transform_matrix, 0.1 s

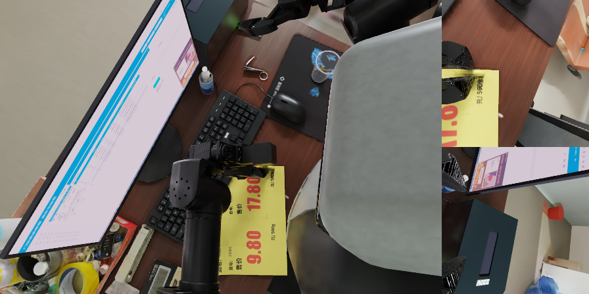R 380 -331 252, 79 22 -57, 26 -96 0, 92. L 143 -70 17, -55 -28 -79, -46 89 1, 8. Camera 201 90 889, 9 -17 -98, -88 -48 0
right matrix: 0.547 0.265 0.794 0.380 0.153 -0.964 0.216 -0.331 0.823 0.003 -0.568 0.252; gripper: 0.092
left matrix: -0.696 -0.461 -0.551 0.143 -0.366 0.888 -0.279 -0.070 0.617 0.007 -0.787 0.017; gripper: 0.008

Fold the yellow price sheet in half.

left matrix: -0.753 -0.283 -0.595 0.106 -0.222 0.959 -0.176 -0.077 0.620 0.000 -0.785 0.018; gripper: 0.000
